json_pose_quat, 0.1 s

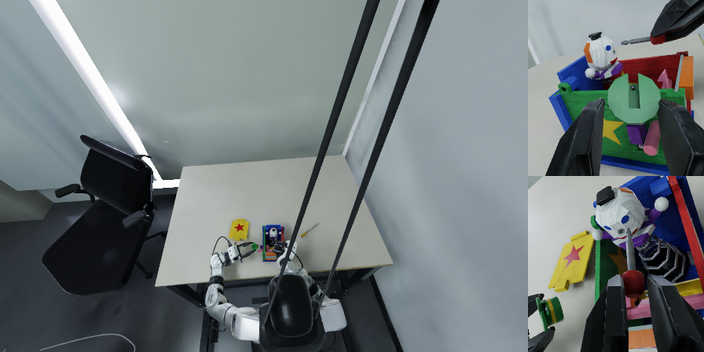R 300 2 140, 86 19 -47, -11 -84 -53, 12. L 313 113 123, 28 -96 5, -93 -28 -23, 31. Camera -77 75 1094, 65 -4 -76, -9 -100 -2
{"right": {"position": [0.300, 0.002, 0.140], "rotation": [0.216, -0.836, 0.184, -0.469], "gripper": 0.012}, "left": {"position": [0.313, 0.113, 0.123], "rotation": [0.364, 0.499, -0.475, 0.626], "gripper": 0.031}}

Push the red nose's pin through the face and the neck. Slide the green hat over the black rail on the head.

{"right": {"position": [0.299, 0.010, 0.135], "rotation": [0.219, -0.834, 0.193, -0.469], "gripper": 0.000}, "left": {"position": [0.311, 0.108, 0.122], "rotation": [0.371, 0.497, -0.479, 0.622], "gripper": 0.016}}
